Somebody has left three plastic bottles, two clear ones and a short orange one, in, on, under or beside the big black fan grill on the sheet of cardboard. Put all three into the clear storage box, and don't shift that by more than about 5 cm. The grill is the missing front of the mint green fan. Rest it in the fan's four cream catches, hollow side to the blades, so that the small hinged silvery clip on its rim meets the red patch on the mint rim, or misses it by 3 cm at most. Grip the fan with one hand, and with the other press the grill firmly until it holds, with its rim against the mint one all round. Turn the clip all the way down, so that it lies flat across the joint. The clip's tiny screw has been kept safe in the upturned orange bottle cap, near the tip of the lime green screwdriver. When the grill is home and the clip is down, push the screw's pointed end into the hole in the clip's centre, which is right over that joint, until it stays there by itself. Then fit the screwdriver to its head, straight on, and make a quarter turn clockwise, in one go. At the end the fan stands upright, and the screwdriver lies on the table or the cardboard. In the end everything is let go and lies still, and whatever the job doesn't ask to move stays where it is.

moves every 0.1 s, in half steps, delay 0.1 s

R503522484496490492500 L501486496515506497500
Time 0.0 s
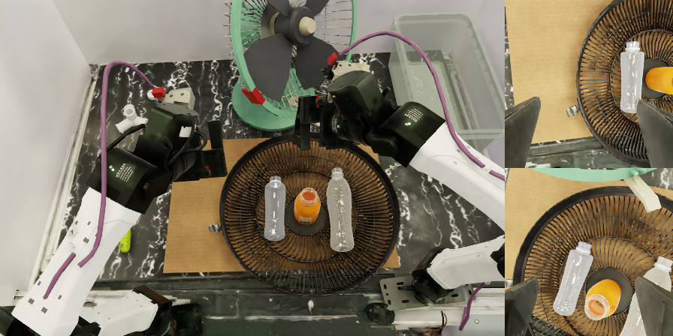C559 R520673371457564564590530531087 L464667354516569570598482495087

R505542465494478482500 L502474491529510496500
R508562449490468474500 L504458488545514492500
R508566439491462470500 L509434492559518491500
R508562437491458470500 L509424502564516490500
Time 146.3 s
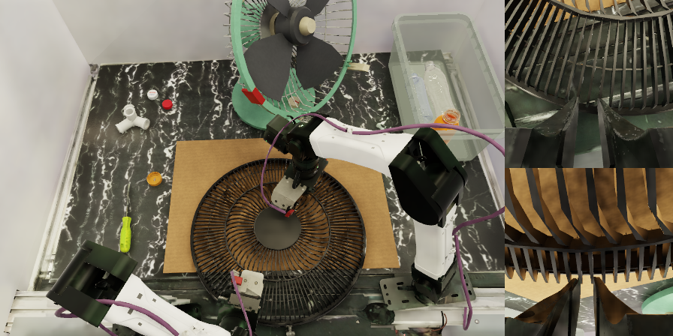C559 R523725376507599508415502552013 L483721294517565574597503475016

R508542471482498493490 L557468503510502469500
R508542471482498493490 L539478506509502479500
R508542471482498493490 L522486508507502488500
R508542471482498493490 L511490506505502494500
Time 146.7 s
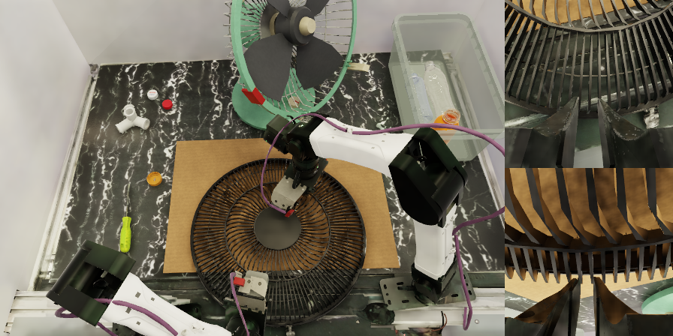C559 R523725376507599508415502552013 L489718293525561575596492474016

R508542471482498493490 L505494504
R508542471482498493490
R508542471482498493490
R508542471482498493490 L496500499
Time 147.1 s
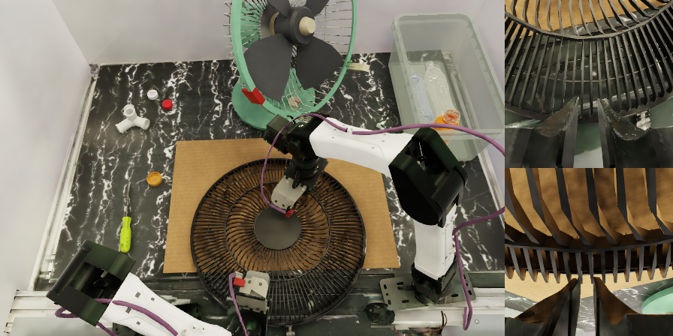C559 R523725376507599508415502552013 L490717294527559576596491474016

R508542471482498493490 L496500499
R508542471482498493490 L496500499
R508542471482498493490 L496500499
R508542471482498493490
R508542471482498493490
R508542471482498493490
R508542471482498493490
R508542471482498493490
R508542471482498493490
R508542471482498493490
R508542471482498493490
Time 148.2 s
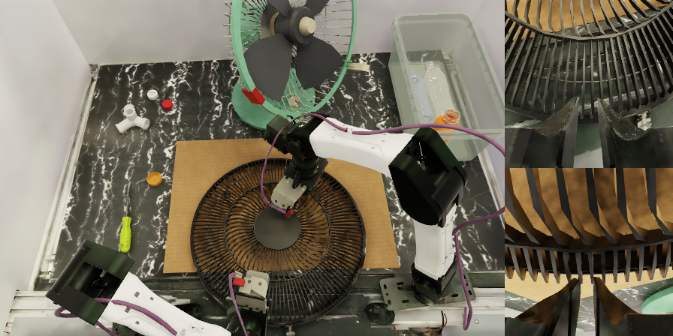C559 R523725376507599508415502552013 L490717294526559576596491474016

R508542471482498493490
R508542471482498493490 L501506498500498503500
R508542471482498493490 L503510500501496506500
R508542471482498493490 L504514498501494506500
R508542471482498493490 L503518500501494508500
R508542471482498493490 L500520503501494508500
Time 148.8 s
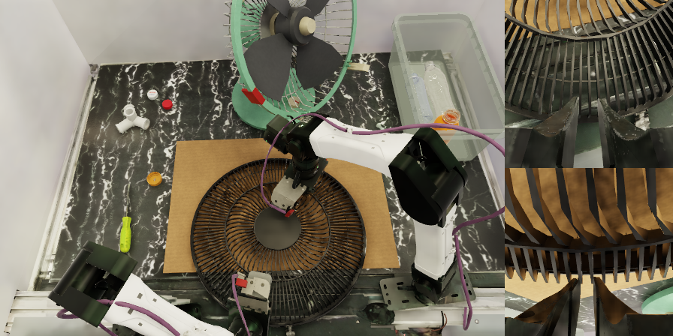C559 R523725376507599508415502552013 L491717293525559577596493473016

R508542471482498493490 L500518503499492507500
R508542471482498493490 L499516502498492506500
R508542471482498493490 L499514502498494506500
R508542471482498493490 L496512502499494504500
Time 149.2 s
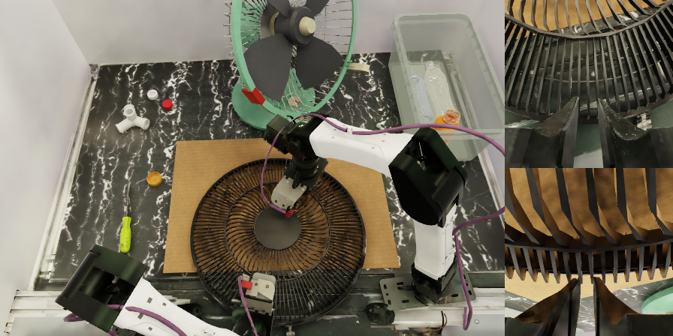C559 R523725376507599508415502552013 L492718293523559577597496474016

R508542471482498493490 L496512502497494503500
R508542471482498493490 L496512502499494502500
R508542471482498493490 L496512502
R508542471482498493490 L497510503
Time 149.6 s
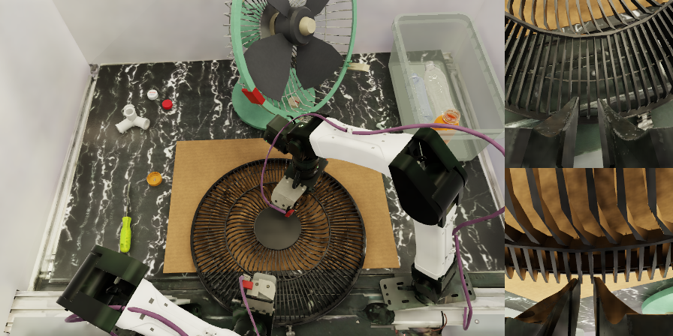C559 R523725376507599508415502552013 L491719293522560577597496475016

R508542471482498493490 L497506503
R508542471482498493490 L499504502
R508542471482498493490
R508542471482498493490
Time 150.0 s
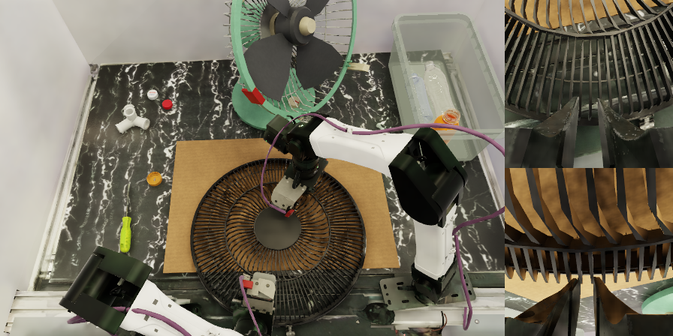C559 R523725376507599508415502552013 L491720294520560577597496477016

R508542471482498493490
R508542471482498493490 L497502500
R508542471482498493490 L497502500500502503500
R508542471482498493490 L496504502
R508542471482498493490 L496504502
R508542471482498493490 L495504503
R508542471482498493490 L495504503
R508542471482498493490 L495504503
R508542471482498493490 L495506503502500504500
R508542471482498493490 L495506503
R508542471482498493490 L495504503
R508542471482498493490 L495504503
R508542471482498493490 L496502502
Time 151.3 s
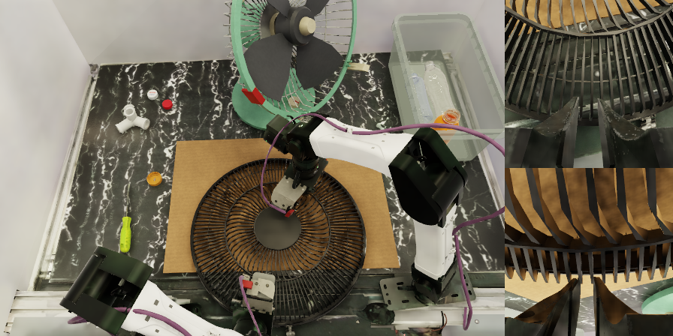C559 R523725376507599508415502552013 L491720294520560578597497478016

R508542471482498493490
R508542471482498493490
R508542471482498493490
R508542471482498493490
R508542471482498493490
R508542471482498493490
R508542471482498493490 L500502500
R508542471482498493490 L500506500502502504500
R508542471482498493490 L500508500
R508542471482498493490 L500510500503500505500
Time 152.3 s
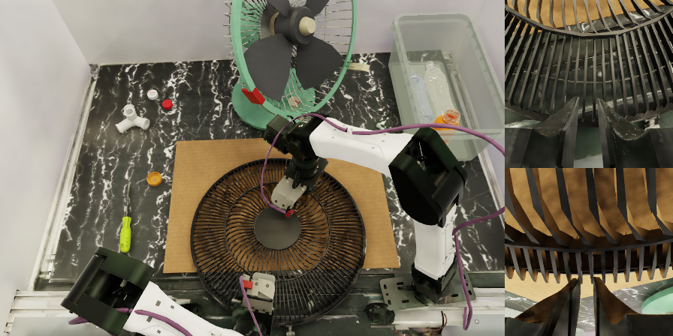C559 R523725376507599508415502552013 L490721294519560578597499477016

R508542471482498493490 L500510500503500505500
R508542471482498493490 L502510501503500505500
R508542471482498493490 L498508499501498506500
R508542471482498493490 L495508496496498505500
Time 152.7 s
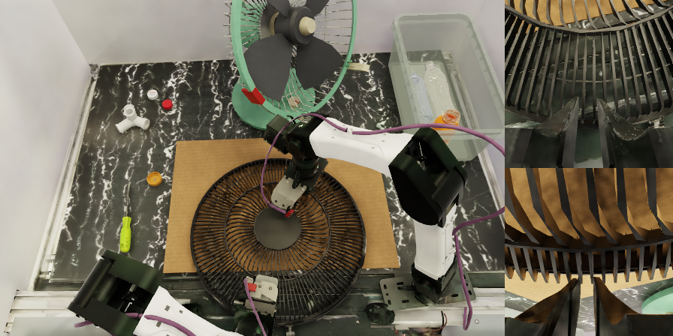C559 R523725376507599508415502552013 L491723294517559579597502477016

R508542471482498493490 L495510493495498503500
R508542471482498493490 L493512492492496504500
R508542471482498493490 L492514491491496505500
R508542471482498493490 L490518490491496505500
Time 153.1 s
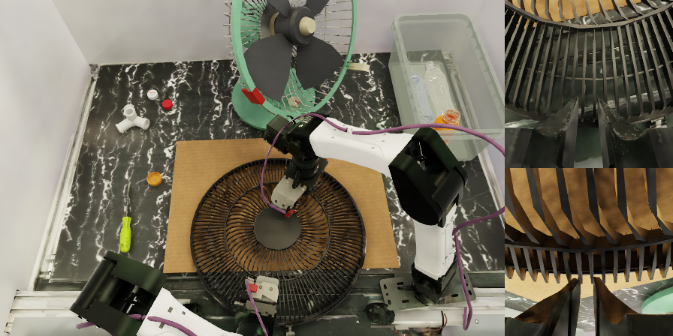C559 R523725376507599508415502552013 L490724293516561578598502478016

R508542471482498493490 L490516490491496505495
R508542471482498493490 L489516491491496505495
R508542471482498493490 L491512492493498505500
R508542471482498493490 L489512494493498505500
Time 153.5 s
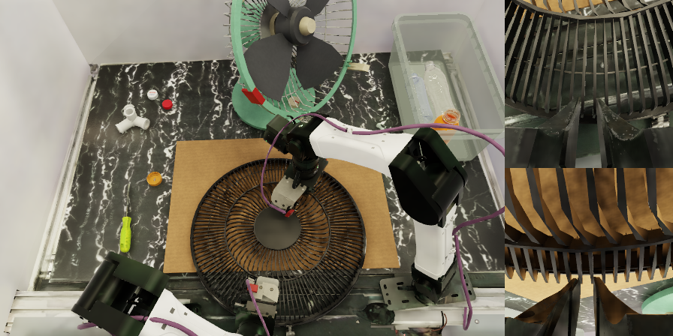C559 R523725376507599508415502552013 L490725293515563576598502479014

R508542471482498493490 L489512494493498505487
R508542471482498493490 L489512494493498505487
R508542471482498493490 L489512494493498505487
R508542471482498493490 L489512494493498505490
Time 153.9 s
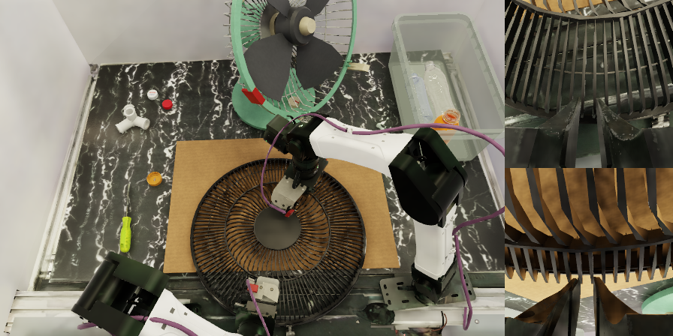C559 R523725376507599508415502552013 L490725293515563576598503478014

R508542471482498493490 L489510494495498503490
R508542471482498493490 L491510495495498503490
R508542471482498493490 L491510495495498503490
R508542471482498493490 L491510495495498503490
R508542471482498493490 L491510495495498503490
R508542471482498493490 L491510495495498503490
R508542471482498493490 L491510495495498503490
R508542471482498493490 L491510495495498503490
R508542471482498493490 L491510495495498503490
R504504485492498494490 L496486499497498503490
R500464500501498496490 L499464504500500500490
R501448498 L499448502
R504432498503500497490 L499434502
R519418489510504503490 L503426497507504503490
R532406480517508508490 L504428495514508509490
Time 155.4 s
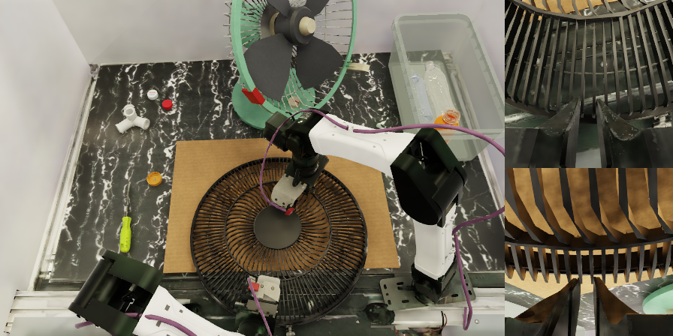C559 R524721375509599505415505552013 L490721292515564575597504478013

R532410482520508511490 L503440500517510508490
R543408476524512512490 L504444501521512509490
R549414475524514512490 L507448503525514510490
R553424473525516510490 L512446502526514509490
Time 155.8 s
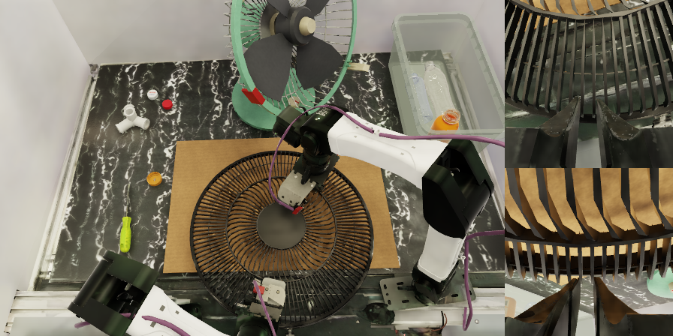C559 R529710371502599511417496556013 L491716290515562577596511473013

R559416475527518511490 L513440506530516511490
R560414477528518513490 L511434512531518512490
R558420480528518513490 L513434513530518511490
R567416487530520517490 L517424524531520515490
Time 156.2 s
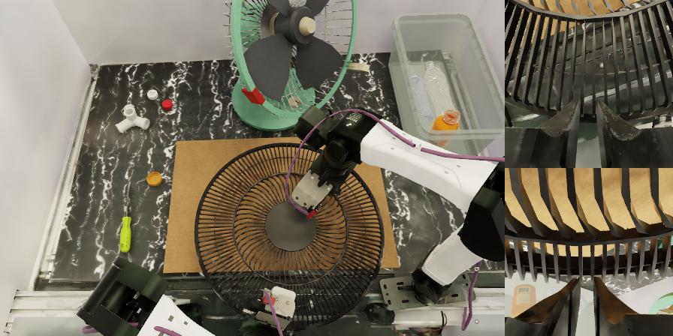C559 R536700366497598521422484561013 L492712289516555582593520469013

R576412495530522520490 L522416536533522519490
R583412516530522524490 L529404557535524523490
R583414534531522528490 L532396575535524526490
R568428553527518527490 L528398587531520528490
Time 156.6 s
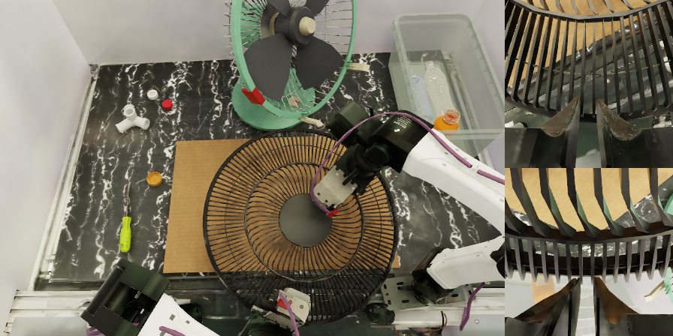C559 R548688365489594532431470566013 L495704294518548586587533464013

R554442564525512526490 L522398587525518526490
R534452566524506522490 L519404575521518522490
R522450574524504522490 L518406576520518519490
R519444582526502521490 L520404580523518519490
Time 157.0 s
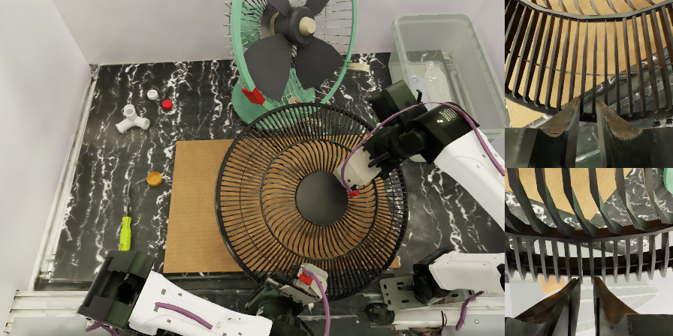C559 R557685371481592535441461570013 L497696305515547587580546462014

R513438588528502523490 L520402586523518519490
R507432599530500524490 L521398592526516519490
R504426603532500524490 L520396593526516519490
R503424608534500525490 L521394594526516519490
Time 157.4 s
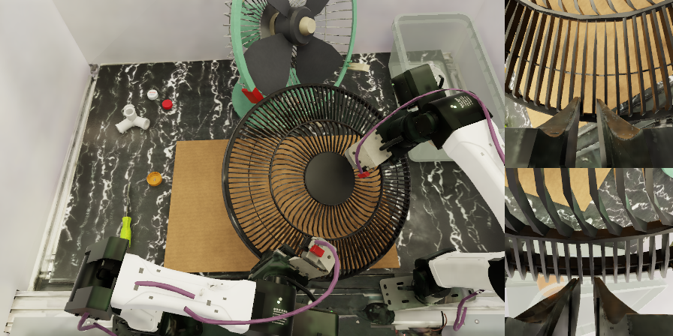C559 R563683379476590538448455573013 L499690317514547587574553459014

R499422610534498525490 L521392594528516520490
R497422611534498525490 L521392592526514519490
R496422610534498525490 L523392589525514517490
R491430588532496521490 L522408562521512512490
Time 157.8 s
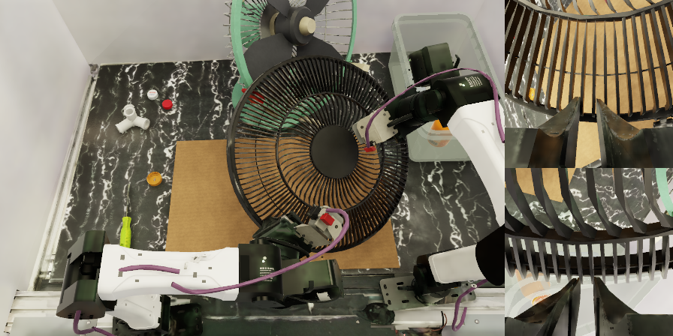C559 R566680391469585542455448573013 L499683331512544589565564460014

R490430585532496521490 L522408562520514511490
R489426589532496521490 L522404564518512509490
R491420601532496524490 L522396577518512509490
R488424588531494522490 L521406563516510505490
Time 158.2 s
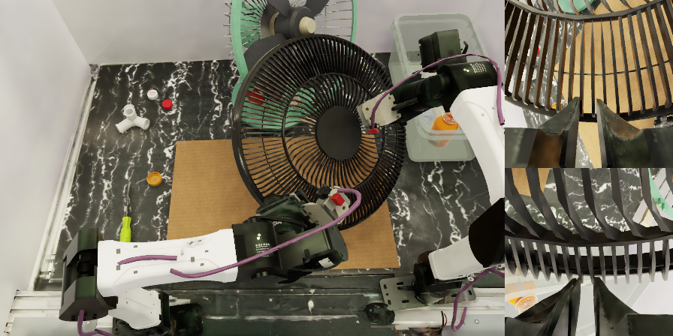C559 R567678400464582545461443573013 L500677340512542590556572459014

R489424589532496521490 L522408564517510504490
R494422590534498522490 L527410568517508504490
R495418601534498522490 L527402581518508507490
R492422586533498519490 L527414565517506504490
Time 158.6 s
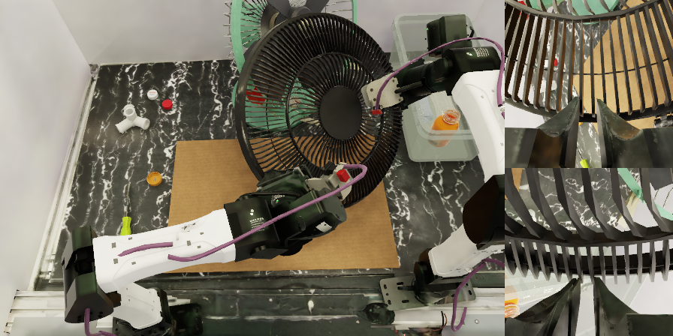C559 R569677409459578547467439572013 L501670350511542590549577458014

R491420588533498519490 L524412566517508504490
R491416588534498522490 L524410569517508504490
R491412591534498522490 L523408570519508502490
R490414598535500523490 L525406577519508505490
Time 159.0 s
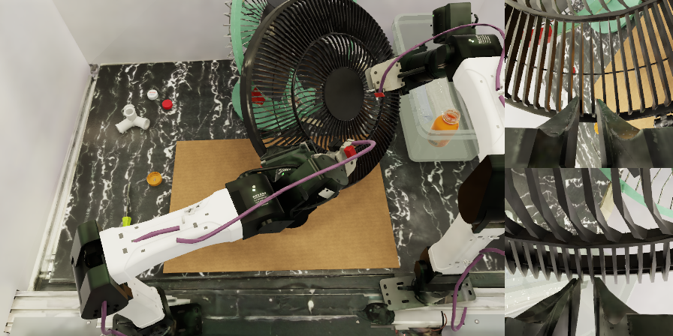C559 R570675418454574550473435571013 L502665360510541591542581459014

R490412598535500523490 L525406577519508505490
R490408598535500526490 L527400578519508505490
R490406598535500526490 L526402575519510505490
R488408588535500523490 L526406567519510502490
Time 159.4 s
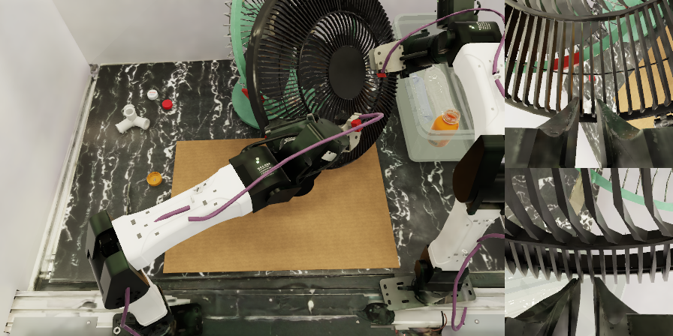C559 R572674429450569553480431570013 L504659371508539592533585460014

R486408581534498522490 L523412557517510501490
R484410564535498518490 L523422539518508497490
R485410557533496516490 L520426532517508495490
R483414550531498515490 L520430526515508494490
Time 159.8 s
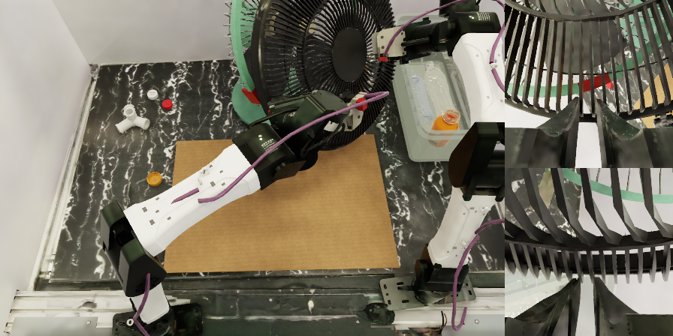C559 R572672436448564556486429569013 L504654379507538592527588461014

R484412551531498515490 L520428529516506493490
R485418544530498514490 L518434522515506491490
R483418540528496513490 L517438517515506491490
R481418539530496511490 L516438515513506490490
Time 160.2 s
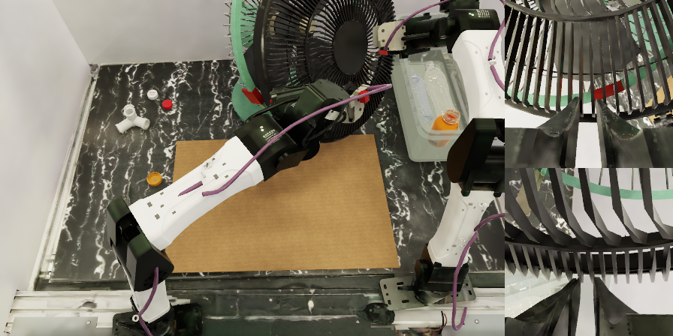C559 R572671439447562557489428568013 L505652382507537592524589462014

R483416540530496511490 L516436515513506490490
R484420539528496513490 L517438517513506490490
R484418539528496513490 L517440517514504489490
R484418536530496511490 L517442514514504489490
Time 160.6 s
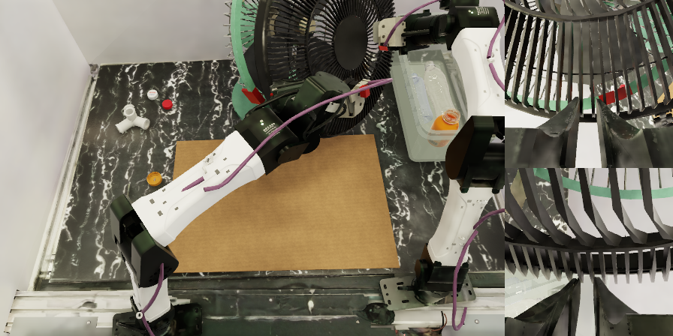C559 R572671442446561558490427567013 L505650385507537593522590462013

R483420530528496510490 L515444507514504489490
R484420526528496510490 L515446504513504487490
R483418525529496508490 L514448501514504486490
R483420525529496508490 L514448501514504486490
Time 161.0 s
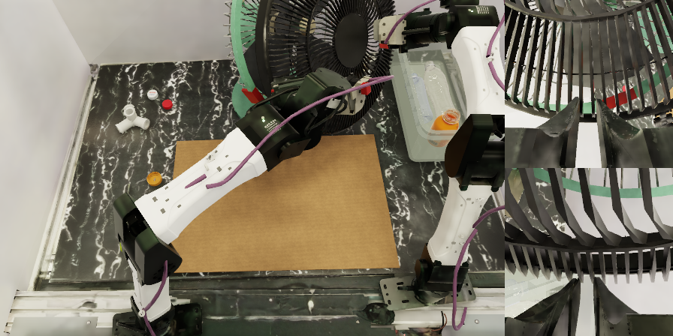C559 R572671442445560558491427567013 L505650386507537593521590462013

R483420525528496507490 L514448501514504486490
R484424523528496507490 L513452500514504486490
R488434518523496506490 L512458502511502486490
R490460512516496505490 L510472500507502488490
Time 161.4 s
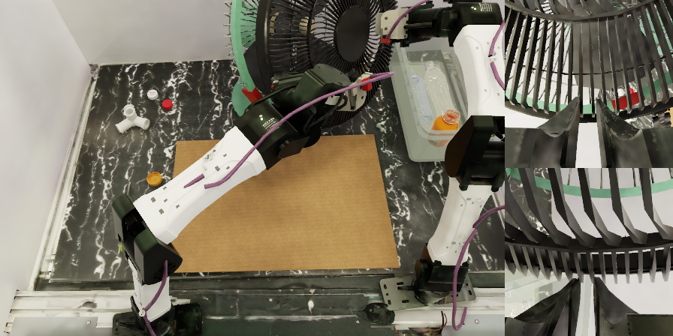C559 R572664445444554563493422562013 L506646387508534594522591465013

R489474507510496503490 L507480498504502488490
R492480504507496501490 L507486498504500488490
R494484501506496499490 L507492498503500490490
R494490498 L505494497502500491490
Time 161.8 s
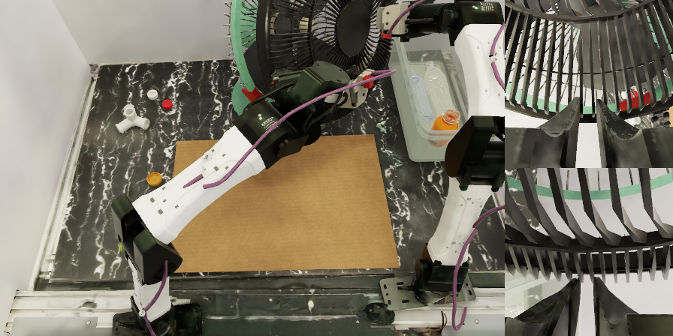C559 R572661446443551565494419559013 L506644387509532594523592467013

R493500497 L505496497501500493490
R493504497 L503498497501500493490
R493504497 L503496497
R494504495 L503498497
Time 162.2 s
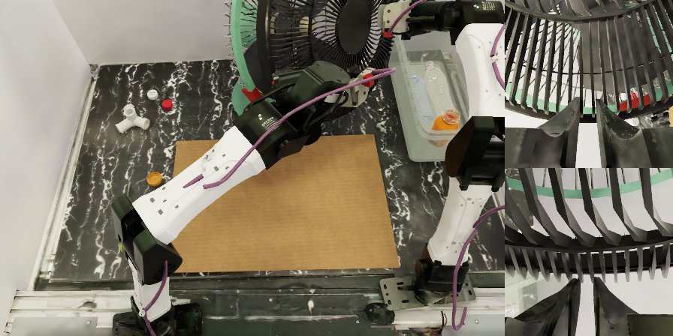C559 R572660446443550565494418558013 L506644387509532594524591467013

R494506495 L501496498
R492506494
R492506494
R494506495
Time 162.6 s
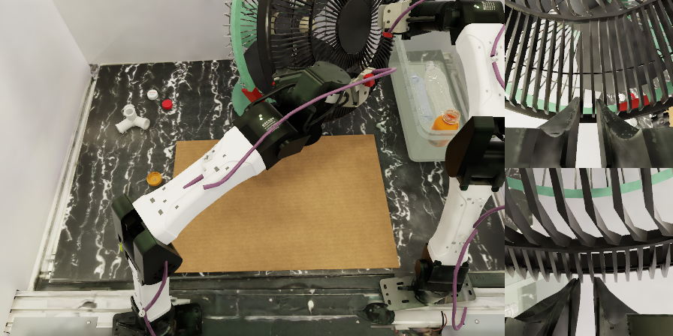C559 R572660446443550565494418557013 L507644386509532594525591467013

R483512505497494500490 L497498503500498500490
R473518514496492502490 L495500506499494502490
R463526524495488503490 L491504511497492503490
R455534530492488504490 L486506514496490505490
R454544532490490502490 L480518522495488506490
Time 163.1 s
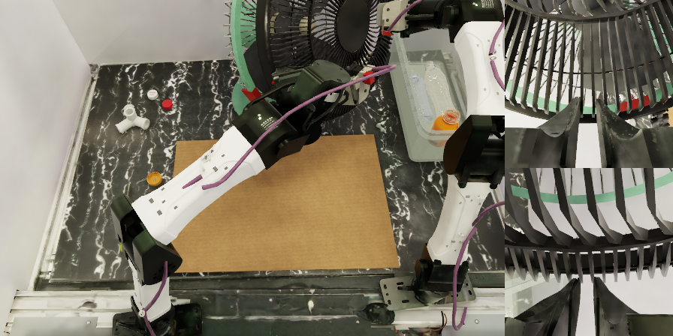C559 R569659449439548563493417556013 L506642386509531595527591468013

R459550531490494500490 L476530530494488508490
R472544521491498498490 L480530528494492508490
R478538518491502498490 L478532531497492507490
R481534518493504499490 L478534531497494507490
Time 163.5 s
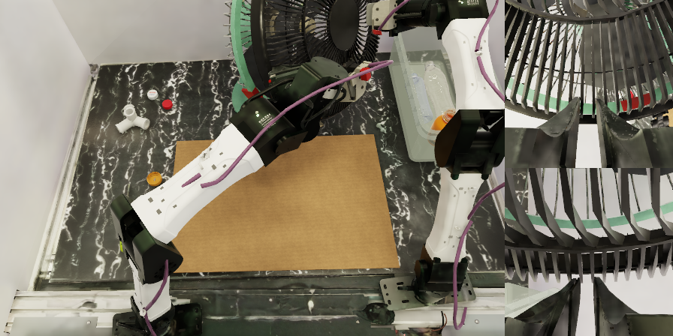C559 R564663452436549560491418557013 L505643387508532594528590467013

R481530518494504498490 L475534531497494507490
R476528517494504498490 L472530531497494507490
R476520514494504498490 L469526529498494509490
R477516512497504497490 L471522526498496509490
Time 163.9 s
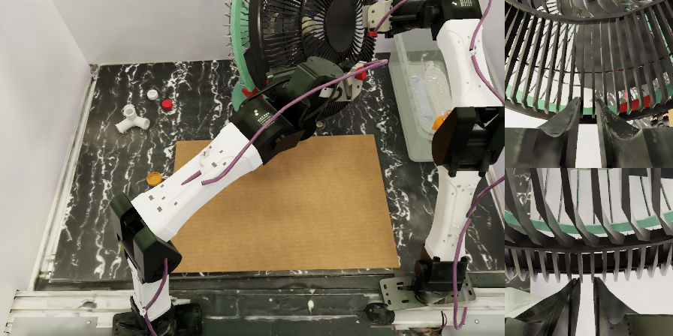C559 R562666454436549559491419557013 L503646389507533594529590466013

R478518511496504499490 L471522526498496509490
R478520511496506499490 L471522526498496509490
R481518511496506499490 L474520525500496510490
R481518511496506499490 L475520524500496510490
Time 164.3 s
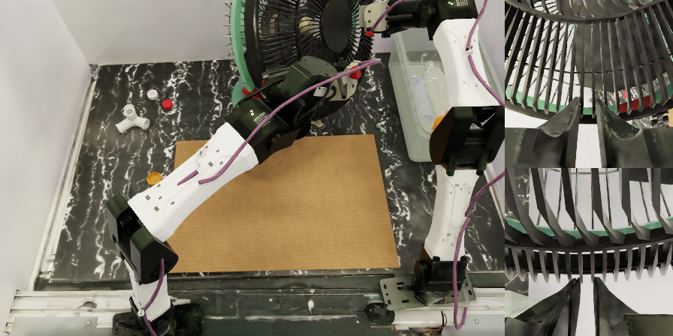C559 R561666455436549559490419557013 L502647390507533594529589466013

R482518509496504499490 L480516522500496510490
R485518509496504499490 L481516520500496510490
R485516509494504501490 L482514522500496510490
R485516509494504501490 L484514520500496510490
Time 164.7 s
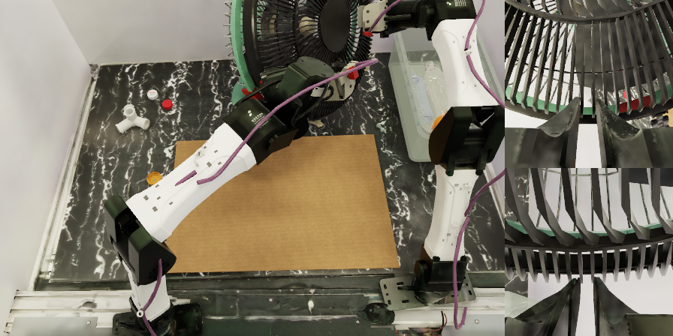C559 R561666455436549559490419557013 L501647390507533594530589466013

R488516508496504499490 L484514520500496510490
R492514504496506499490 L486514520500496510490
R497512503496506499490 L489514517500496510490
R499512502 L489514517500496510490
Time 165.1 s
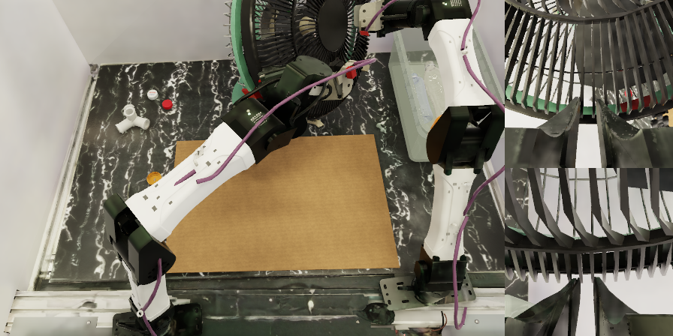C559 R559667456437550560491419558013 L500647391507533594529590466013

R500510500 L489514517498498509490
R500510500 L490514515498498509490
R501508498 L490514515499498507490
R501508498 L490514515499498507490
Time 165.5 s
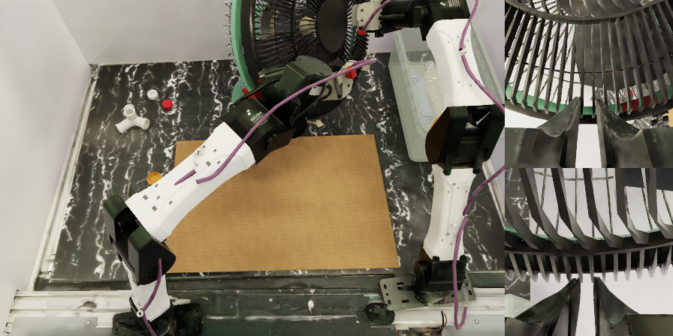C559 R559667456438550560491419558013 L500647391506533594529590466013

R501508498 L490514515499498507490
R501508498 L490512515499498507490
R504504498 L493512515499498507490
R505504497 L493510515499498507490
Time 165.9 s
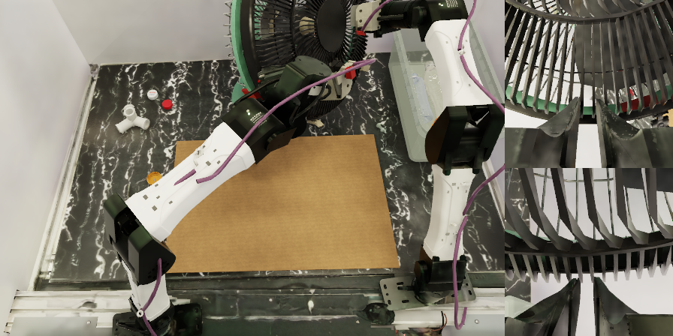C559 R558668457438550560492419559013 L500648391506533594528590466013

R505504497 L493512515499498507490
R505500497498498499514 L494510511499498507514
R503498497498498499506 L495508509499498507506
R513502503498502496505 L492506501499498507505
R521504509499506494500 L483506489498496509500
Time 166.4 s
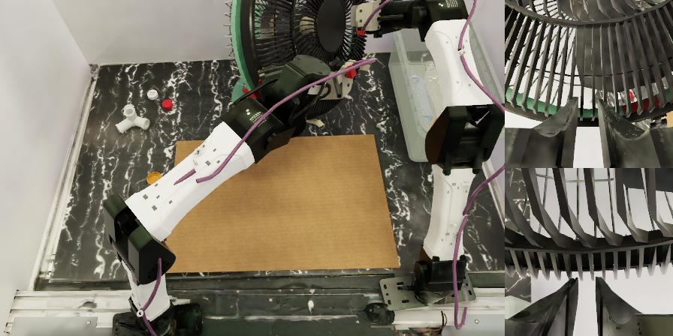C559 R558668457438550560492419559017 L500647392508533594529590466016

R530506514499510492500 L478504480498494509500
R539510521500512490500 L473502470498494509500
R550512525501516486500 L466500459497494510500
R558512527503520484500 L458498450496494512500
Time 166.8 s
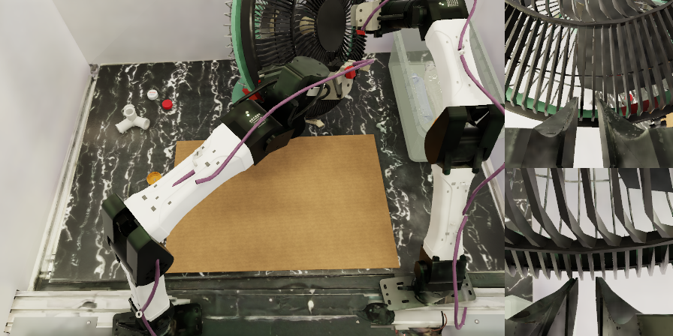C559 R558668456438551559492420560017 L500647391509531595530590468017

R560512528504522483500 L457498455494494513500
R566508523504524483506 L457500458494492513506
R572504520505526481506 L458506463493490515505
R574502516505526481505 L461518463491490518500
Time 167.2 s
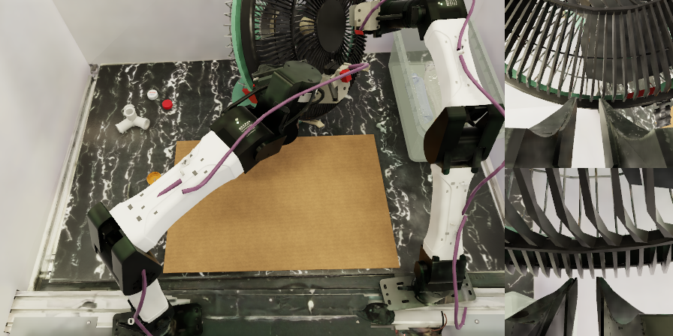C559 R559668457441552561491420560022 L498643387511529595532589469023

R576502510504526480500 L461524463489490520500
R577494506504526480500 L459526464489490520500
R577482503505526481500 L456524465489488520500
R578476499508526481500 L455522463489488520500
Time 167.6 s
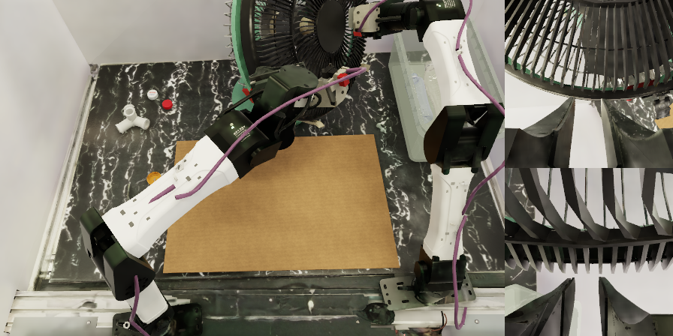C559 R562671458445555563491421561022 L497643385512529595532589469023

R574476498507524482500 L458522466489488520500
R570480500505522484500 L461526471488488521500
R567478506507520485500 L462530477488488521500
R565484506506520487500 L464532478488488524500
